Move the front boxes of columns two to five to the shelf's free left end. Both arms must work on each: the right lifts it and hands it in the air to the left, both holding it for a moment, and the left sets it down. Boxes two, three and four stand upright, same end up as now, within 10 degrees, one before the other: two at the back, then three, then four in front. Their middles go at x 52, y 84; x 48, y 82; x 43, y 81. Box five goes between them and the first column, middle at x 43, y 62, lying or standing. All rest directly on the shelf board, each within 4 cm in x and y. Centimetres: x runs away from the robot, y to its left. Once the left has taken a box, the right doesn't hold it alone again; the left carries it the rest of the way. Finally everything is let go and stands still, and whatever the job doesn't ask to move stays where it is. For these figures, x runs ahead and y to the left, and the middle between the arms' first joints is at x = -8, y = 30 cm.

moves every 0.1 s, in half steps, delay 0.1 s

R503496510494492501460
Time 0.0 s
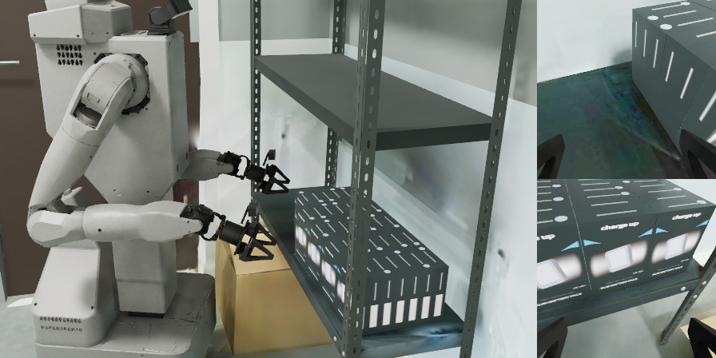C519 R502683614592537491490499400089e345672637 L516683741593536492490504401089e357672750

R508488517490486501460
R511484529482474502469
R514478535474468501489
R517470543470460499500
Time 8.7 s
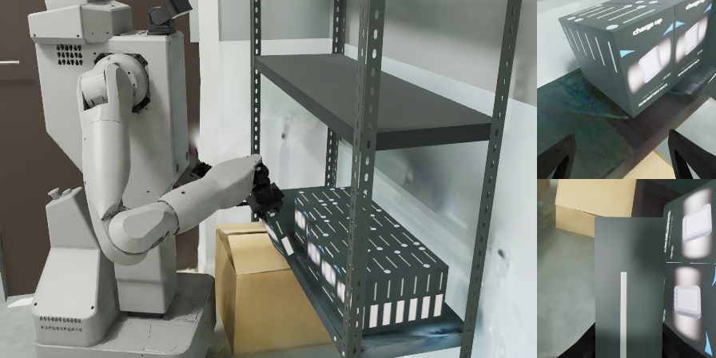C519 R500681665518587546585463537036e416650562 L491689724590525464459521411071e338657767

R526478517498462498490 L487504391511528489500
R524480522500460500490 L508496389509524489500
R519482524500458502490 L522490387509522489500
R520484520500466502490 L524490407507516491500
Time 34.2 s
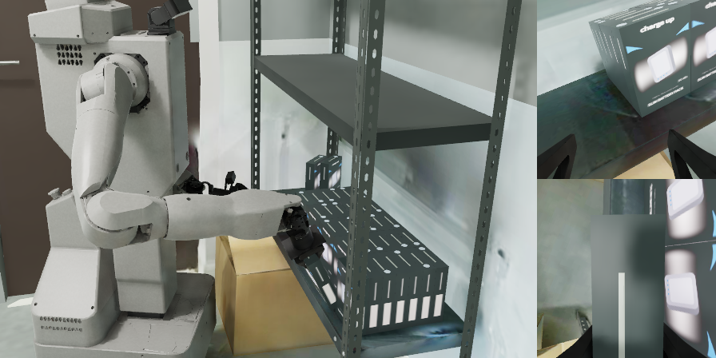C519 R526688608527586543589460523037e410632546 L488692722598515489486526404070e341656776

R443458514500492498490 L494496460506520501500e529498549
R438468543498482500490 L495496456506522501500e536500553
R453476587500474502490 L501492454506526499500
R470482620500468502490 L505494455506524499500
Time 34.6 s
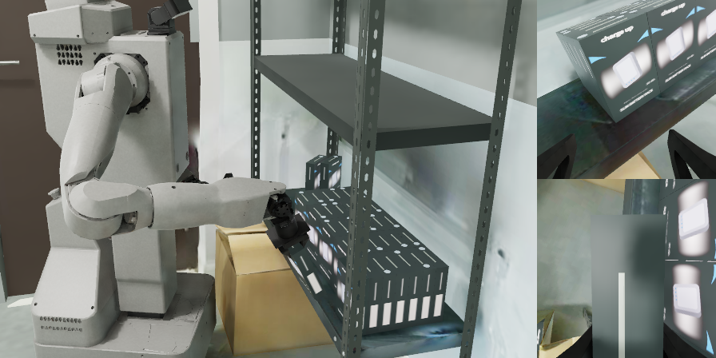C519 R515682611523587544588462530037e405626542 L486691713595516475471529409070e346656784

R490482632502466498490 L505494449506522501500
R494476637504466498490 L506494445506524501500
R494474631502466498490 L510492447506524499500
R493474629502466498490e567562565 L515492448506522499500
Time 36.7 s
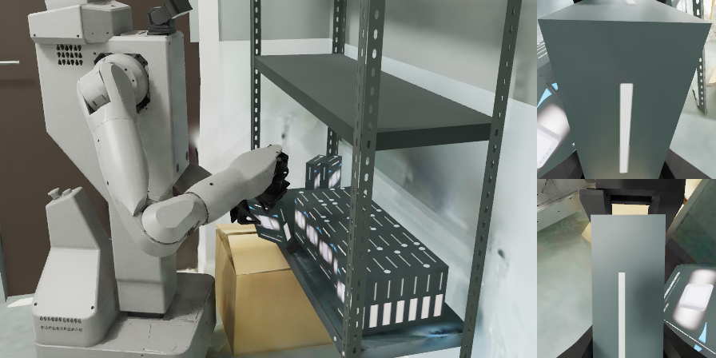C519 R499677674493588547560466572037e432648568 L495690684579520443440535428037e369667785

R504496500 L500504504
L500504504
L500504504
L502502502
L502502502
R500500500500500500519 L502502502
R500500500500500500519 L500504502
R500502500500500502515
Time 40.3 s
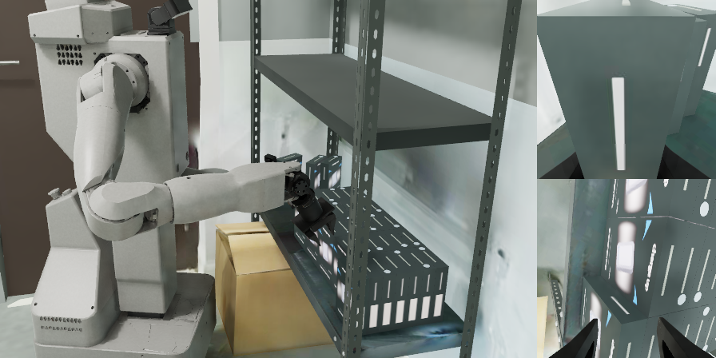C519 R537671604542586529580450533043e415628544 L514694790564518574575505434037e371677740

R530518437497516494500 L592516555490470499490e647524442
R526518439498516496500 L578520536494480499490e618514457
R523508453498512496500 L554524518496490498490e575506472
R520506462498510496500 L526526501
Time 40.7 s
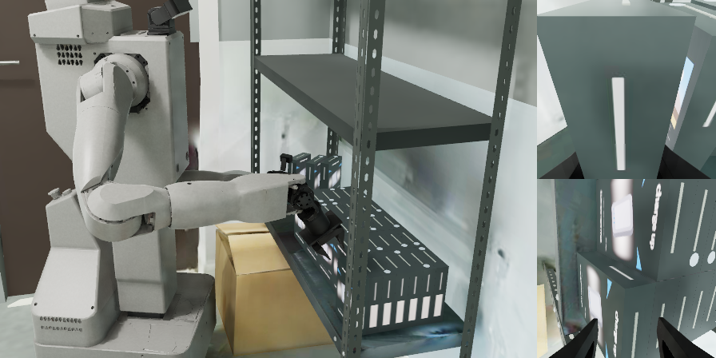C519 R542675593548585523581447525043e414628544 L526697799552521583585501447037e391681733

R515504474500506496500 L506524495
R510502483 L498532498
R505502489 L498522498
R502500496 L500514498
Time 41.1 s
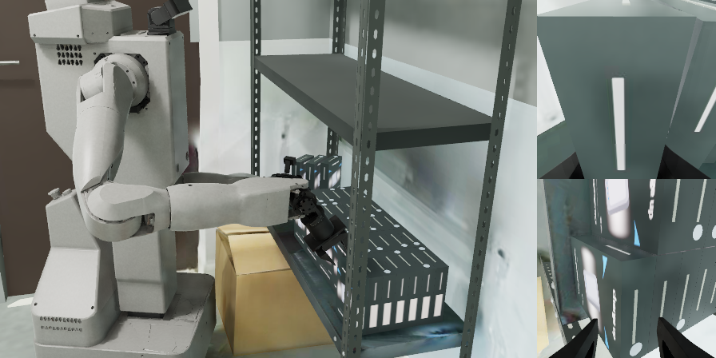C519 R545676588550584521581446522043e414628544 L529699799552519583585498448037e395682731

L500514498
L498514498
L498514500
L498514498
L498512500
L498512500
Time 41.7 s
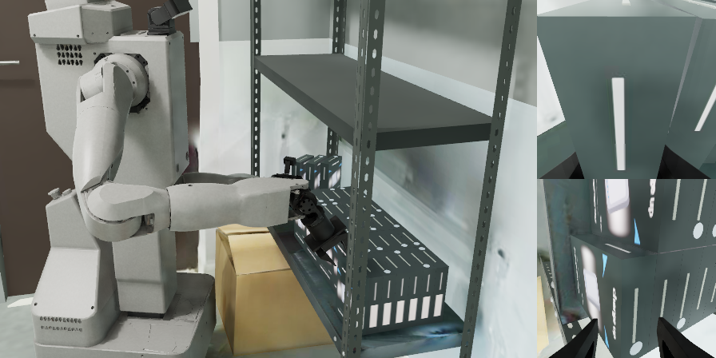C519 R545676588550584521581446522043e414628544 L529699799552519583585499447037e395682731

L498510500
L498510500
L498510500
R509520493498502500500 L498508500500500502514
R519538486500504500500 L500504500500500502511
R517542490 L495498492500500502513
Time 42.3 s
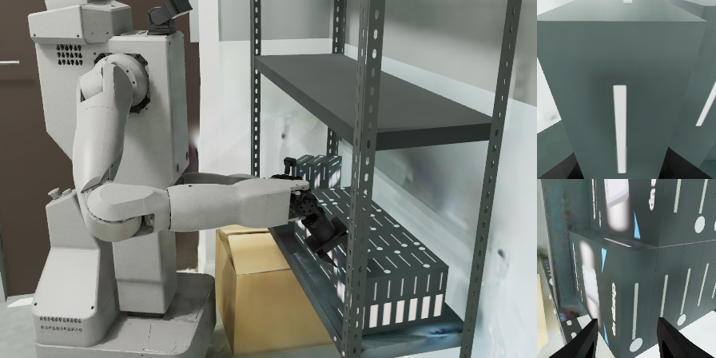C519 R546677586551584520581446521043e414628545 L529702798552521583585500447042e395681731

R507540505 L495478486504500496506
R500532504 L485470473503500494500
R494528503 L477472456
R494522499 L477474456
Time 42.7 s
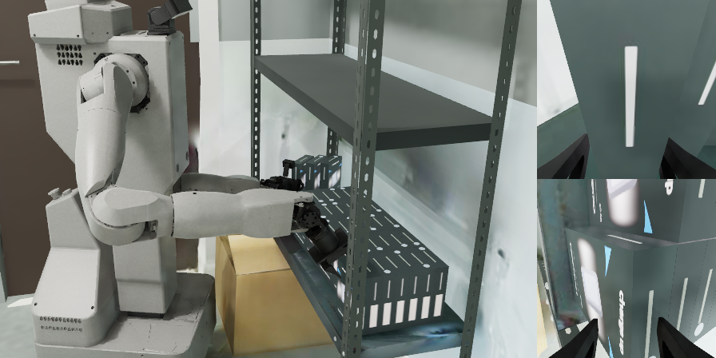C519 R548683585551583520581445520043e415631547 L526702796551522583585501447051e392681730

R494518499 L480476464
R494514499 L490478483
R494514499 L496480496
R492514499 L502480500
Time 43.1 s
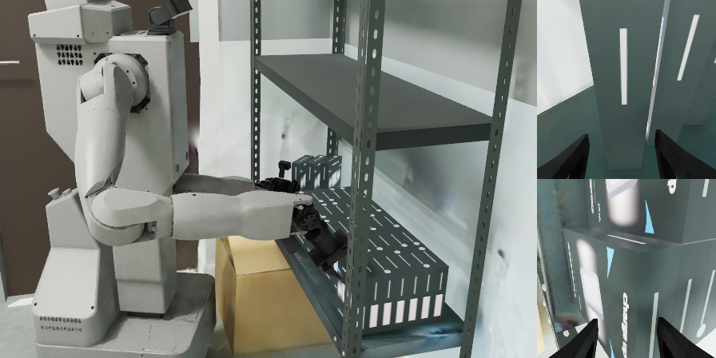C519 R548684585553582520580444520043e415632547 L523701789552523582585501447051e388680726

R492514499 L502480502
R492514499 L502480502
R492512499 L502486500
R492512499 L502492500
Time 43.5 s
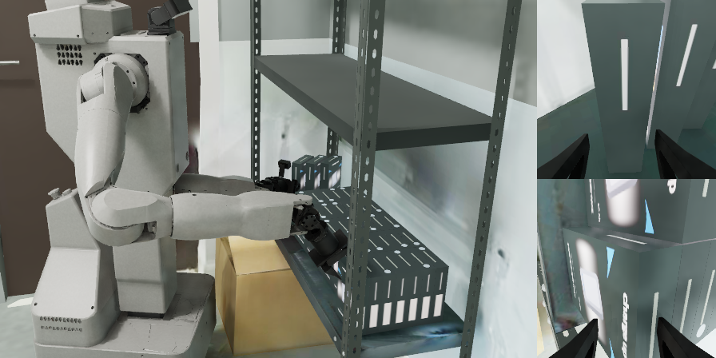C519 R548684585553582520580444520043e415632547 L523700790552521583585501447051e388680726

R492514499 L502494500
R494512499 L500496500
R492512501
R492514499
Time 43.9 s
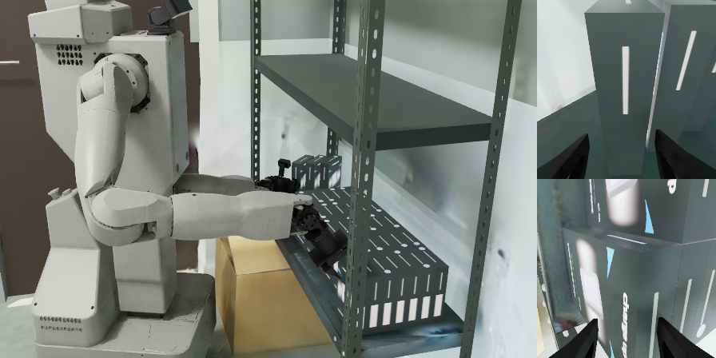C519 R548684585553582520580444520043e415632547 L523699790552521583585501447051e388680726

R492514499
R479524496501500494500 L490498485502508500521
R467534493504500483500 L479496472504514500521
R449540491506500479500 L459496454506524501512
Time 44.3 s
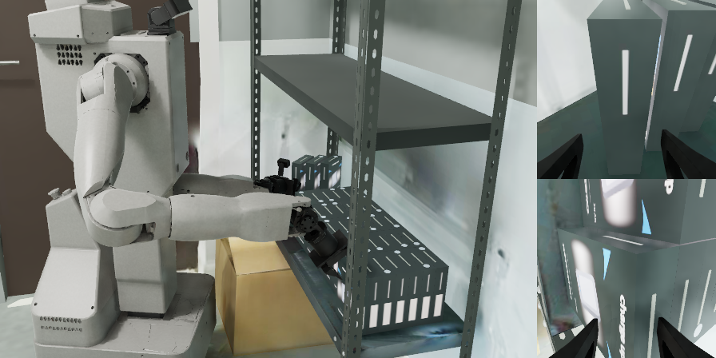C519 R549684586558578522576438518043e413632546 L522698788554520582583500445065e386680727

R451536489501500490500 L467504473504516504500
R447536490501500490500 L459500472506520501500
R457534488502500496500 L476498482504514500500
R447536492503500490500 L464490460508524499500
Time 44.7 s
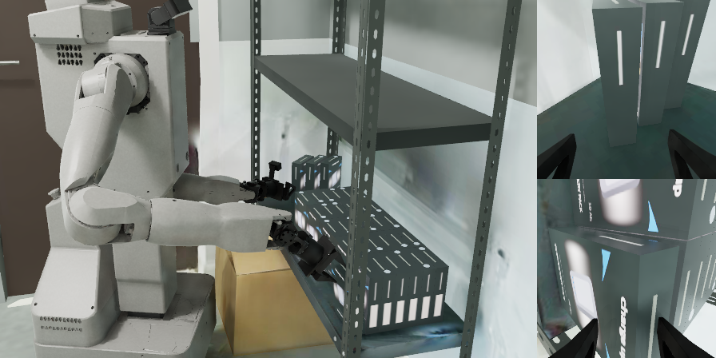C519 R544685584571566524564425516044e402629543 L516697780565518574575502434071e374677729

R453532493502500496500 L469502475506516501500e450486541
R445534492503500490500 L459498458508524501500e427478556
R457530490501500494500 L470500479506516501500
R461506494 L462492462508524499500
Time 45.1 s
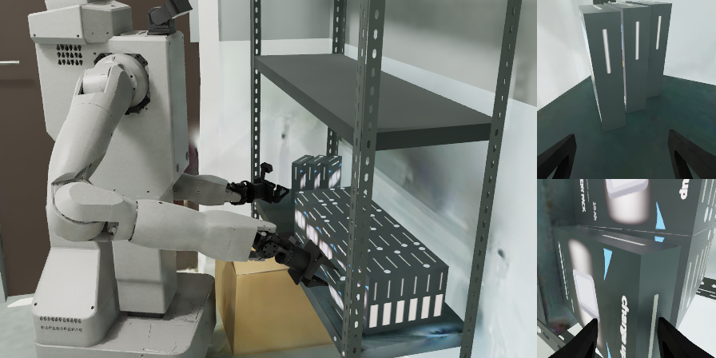C519 R538686582579556526555417513044e395625540 L510697772574515565565504424071e362674736

R467478495499500510500 L448494441508532501500
R481480496499498506508 L442492422510542501500
R498484498498498500508 L436500430512540503500
R514484503498500504505 L447498431512540501500
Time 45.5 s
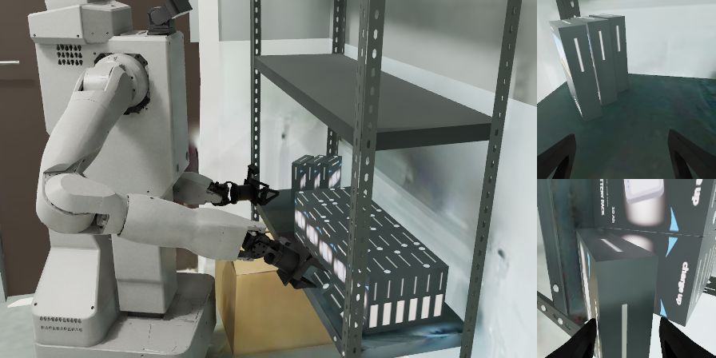C519 R531686581576560526559420514048e392620538 L502694759588511547546508412071e349667745

R525480507497500510500 L454496426512540501500e452458581
R527484507494500523500 L460496424512540501500e466464582
R523496506491500533500 L466496423512542501500
R525500505490500537500 L474496424510540501500
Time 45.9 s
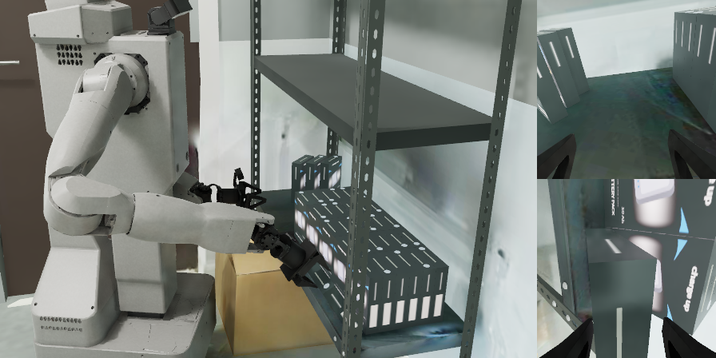C519 R533687582566572523570430518051e396622539 L493693743597508521520515403071e340660758

R529502507492500535500 L478496422510540499500
R529502511493500533500 L485496429510536499500
R529498511493500529500 L490498441510530499500
R523490508495500513470 L494500458506522499500e522498552
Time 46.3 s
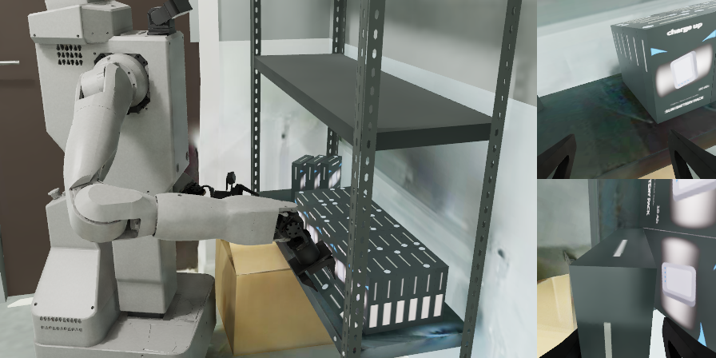C519 R535691582542589517587455522051e407628543 L489693727600507496495521402071e339657769

R517486506500500500470 L497500470504516500500e521498548
R504494502502500498483 L501500488504510500500
R500496498500500498485 L504500502
R500496498500500500485
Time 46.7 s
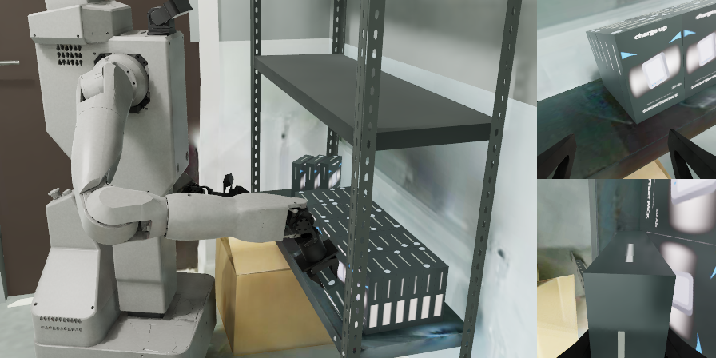C519 R537691583539591517588458523037e412630545 L488693722599507487485524404071e342656776

R500496498500500500485
R502496500
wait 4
R492486497 L499500494
R483474494 L499498488500504500500
R465460490 L496496480502510500500
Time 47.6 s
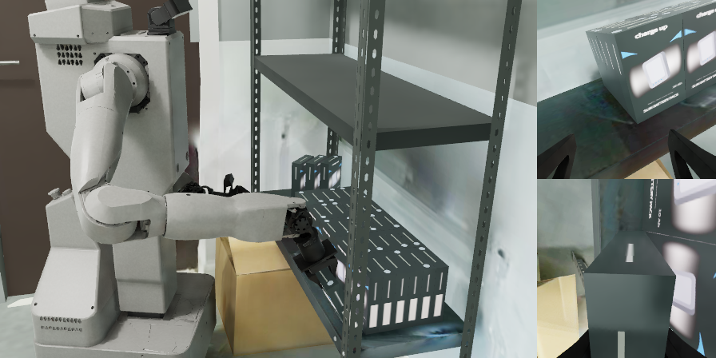C519 R535690583538591517588459523037e410628544 L488693722599507486485524404071e342656777

R450452487 L496494476504514500500e518496536
R442456518498494498490 L497494472504516500500e525498544
R439466549498488500490 L499492470506518499500
R452476594500480500490 L501494468504518498500
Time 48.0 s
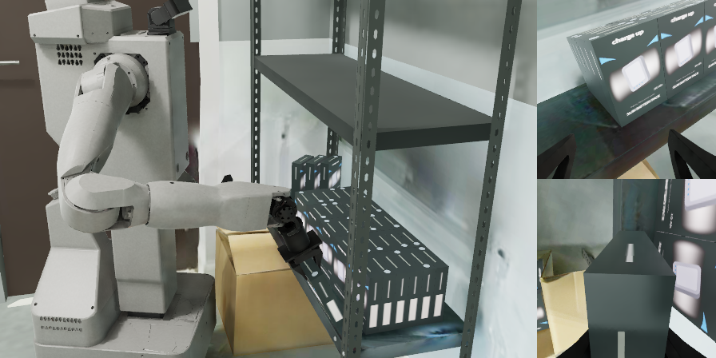C519 R525683583537592516588460525037e404621539 L487692716597508477475526407071e345656782

R465486624500476500490 L500494466504518498500
R476488635500474500490 L502496464504518500500
R481484641502474500490 L504496465504516500500
R486476638502476498490 L506496463504516498500
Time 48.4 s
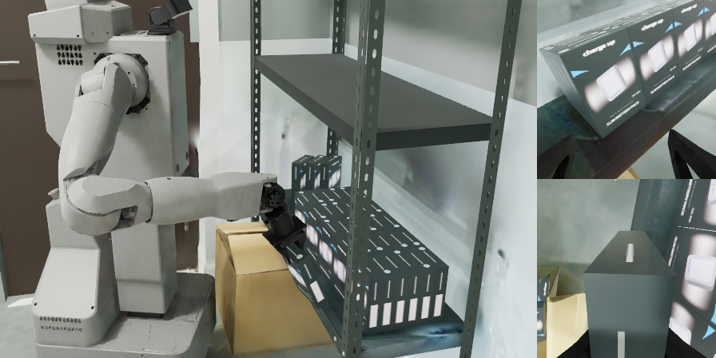C519 R515682605530593520585464539037e405624540 L487692709593509465464529411071e350657786

R486476634502476496490e541562544 L506498461506516497500e537510522
R484478636504476498490e543566550 L508500461506518497500e540512520
R479484641504476500490 L512500465506518499500
R478482639502474500490 L517500466504516500500
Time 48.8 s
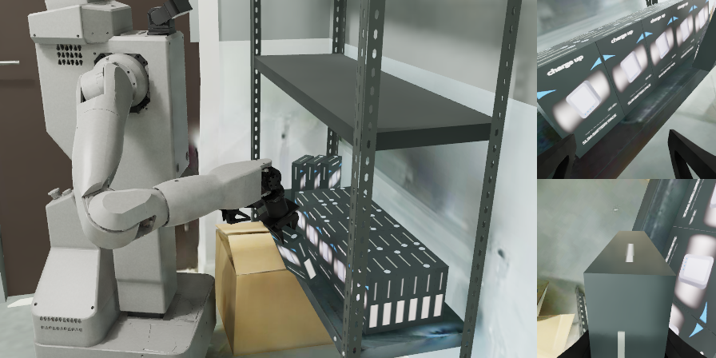C519 R510680629525594524578466553037e412634548 L488691701588509453453531417071e356659789

R482478639502474498490 L514500458504516498500
R484474638504476496490 L514504458504514498500
R484474638504476496490 L516506462504514500500
R483478622504478498490 L517504470504512500500
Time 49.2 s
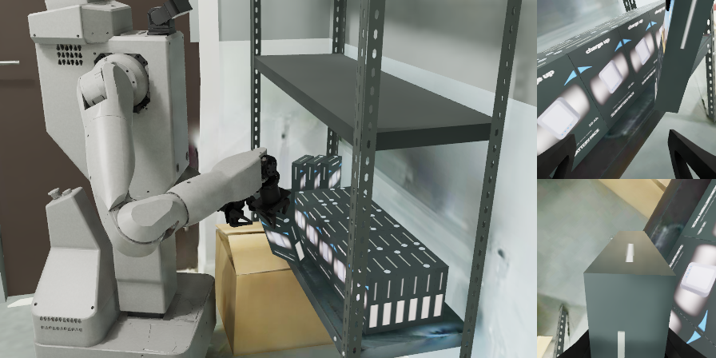C519 R504680655519595527568468566037e423644559 L491692692582510444444534424071e363663789

R487478608504480498490 L516500476502508498500
R484480576502490498490 L522502478
R475482553 L528506475
R475486535 L526502479500500500483
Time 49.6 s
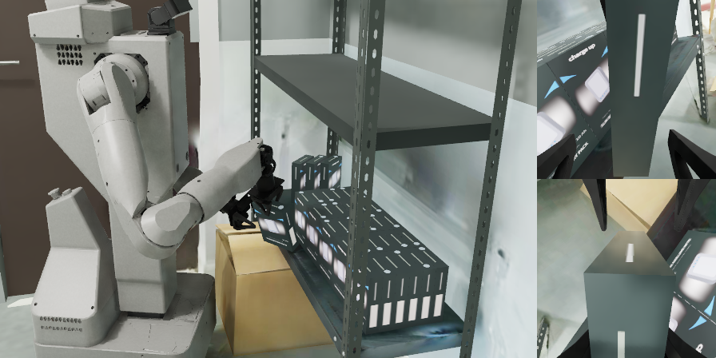C519 R499678673515594529561468572037e431651570 L494693688579511440440535428071e368665788

R480492522 L518498484500500500483
R493494513e508492495 L507500491500500500460
R499494508e509490493 L502502496500500500468
R504488504 L504498500500498498482
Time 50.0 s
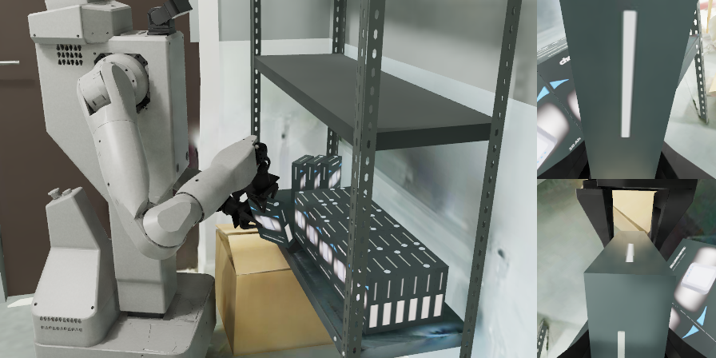C519 R497678676517594529561467572037e431651571 L496693685578512439439535429038e371668786

R499492506 L502498500500498498485
R499494506 L502498500498498500485
R498496504 L502498500498498500485
R498496504
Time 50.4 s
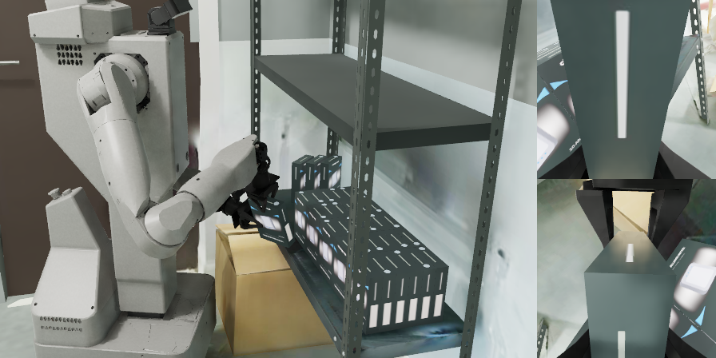C519 R497677676517594529561467572037e432651570 L496693685578511439440535429037e371668785

R498496504
hold
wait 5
R500500500502500500519
R500500500502500500519
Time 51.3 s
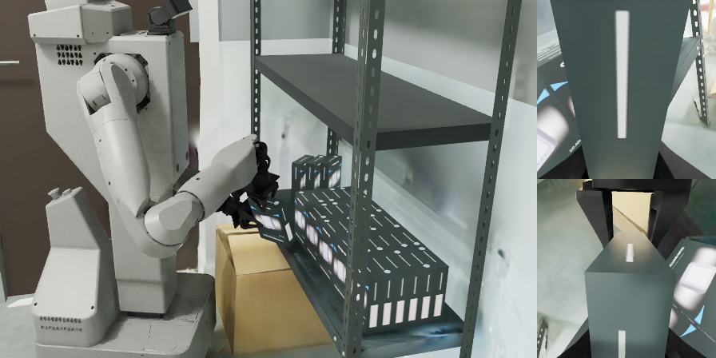C519 R497677676517594530561467572038e432650570 L497693684579511439440535428037e370668785

R500502498498500500515
R505506493 L495490492
R504504496 L497488492
R502504496 L500492496
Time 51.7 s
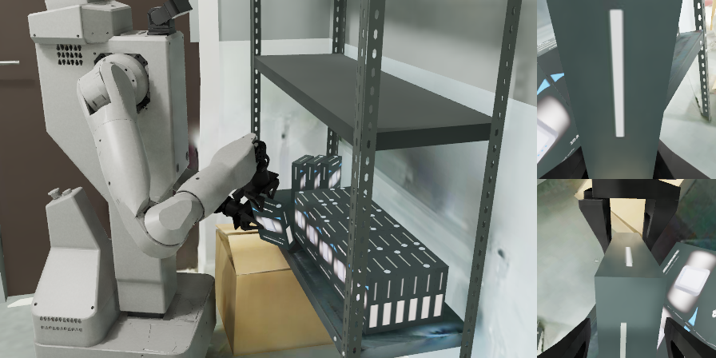C519 R496676677517594531560465572054e432650570 L497694686579512440440535428037e370668785

R502502498 L500496498
R497478490 L492496505
R490454483 L485496512
R494432464 L479498534498496500490
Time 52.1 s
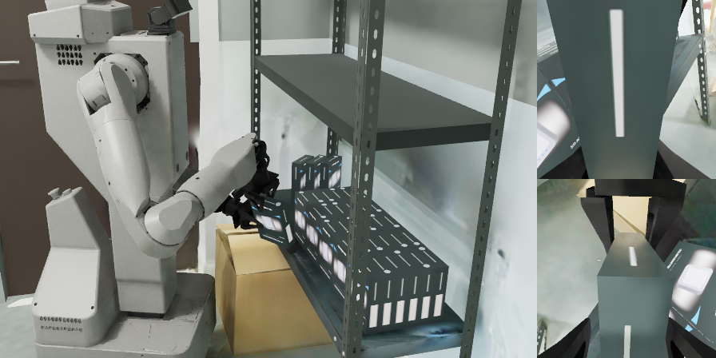C519 R496674676516594530561466572054e432649569 L497693685579511440440535428037e370667785

R498424444e504440443 L478506559498490502490
R510456427e489434433 L473510585496482502490
R524480419 L466508598494478503490
R519500432 L462510613490474505490
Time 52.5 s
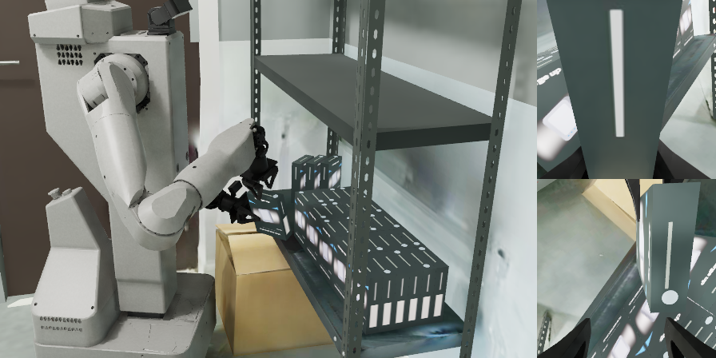C519 R496662666517594531560465572054e432641561 L493692698585509447448533421037e363662790

R510508445 L462512621490474505490
R504506465 L479512627488466505490
R502504478 L495514625486460505490
R501502490e496482484 L526514610485454506490
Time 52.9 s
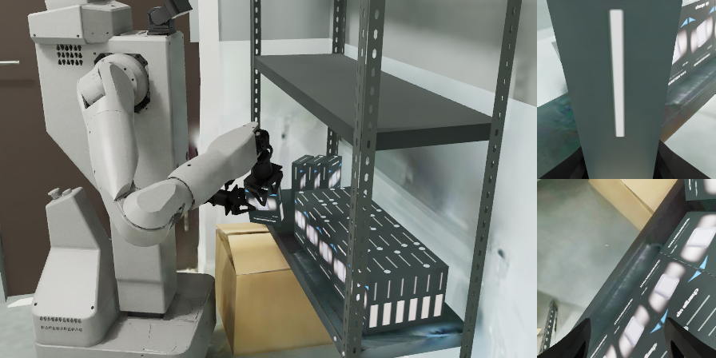C519 R498663656517594529560466572054e428635554 L489693724594507467466524409037e351653793

R502502496e501482488 L548512597482452504490
R504498496 L574514577480452504490
R504498498 L593510565482450502490
L605506545484454502490
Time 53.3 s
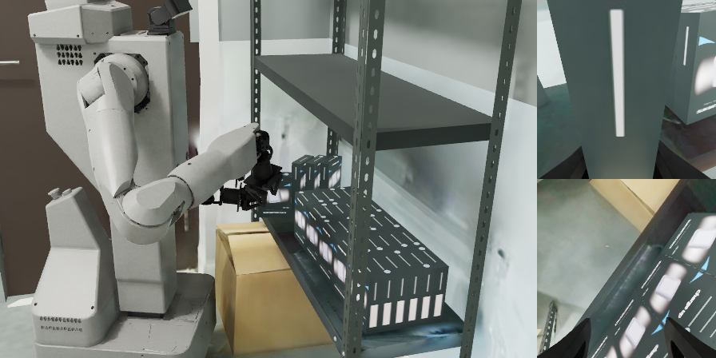C519 R498663656517594530560466573054e428634553 L499696743600509500499512401037e349658782

L608504533484456500490
L595506522488470499490
L583506521492482499490
L558510518498492500490
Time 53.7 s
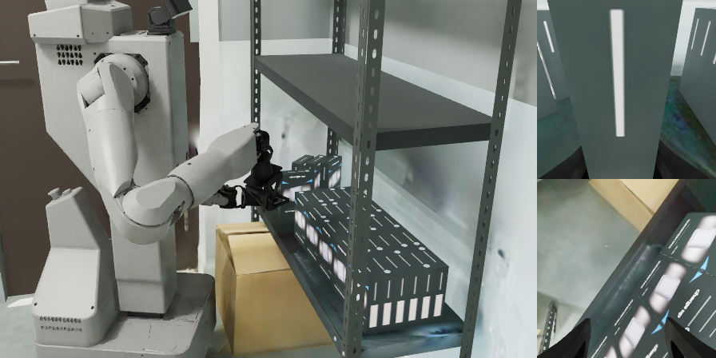C519 R498663656517594530560466572054e428633553 L517698749596511525525502403037e362671765

L540516518
Re501488494 L519526508
Re503488492 L506532503
R502496496 L502528500
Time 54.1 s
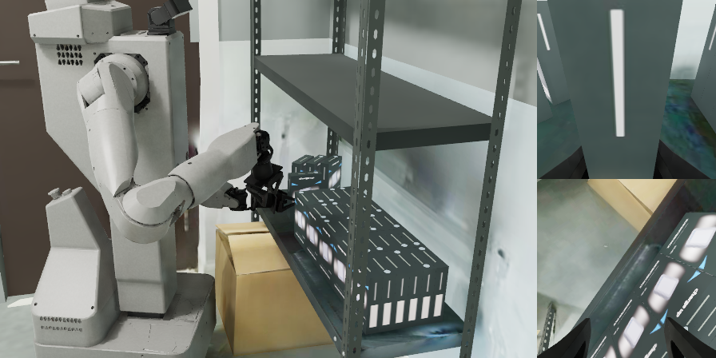C519 R498663656517594530560466572054e428633552 L524702753595511528528501404037e368675763

L502526498
L504514498
L502512498
L502510498
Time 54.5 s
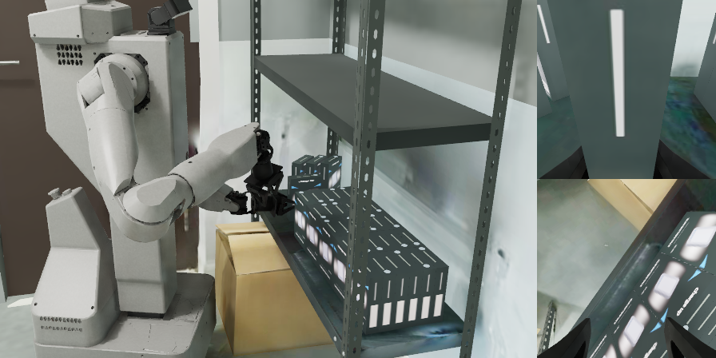C519 R499663655517594530560466572054e428632552 L524704753595510529529501404037e369675762

L502510498
L502506498
L500506498
L498506498
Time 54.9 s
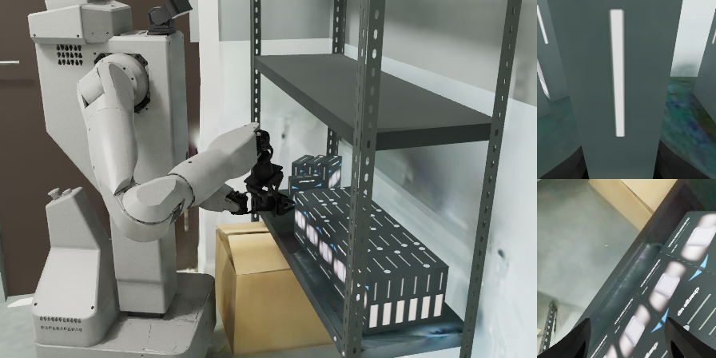C519 R499663655517594530560466572054e428632552 L524704753595510528528502404037e369675762

L498506498
L500504498
L500504498
L498504500
L498504500
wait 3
L500500500498500500518
L500498500500500500518
L490496497500498500524
L482490498500498498513
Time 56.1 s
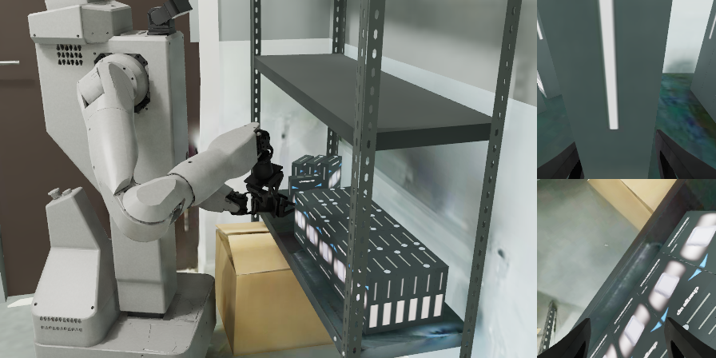C519 R499662655517594530560466572054e428632552 L524705752596511527527501404054e369675762

L459486492500498498507
L438486488
L424486486
L422488484
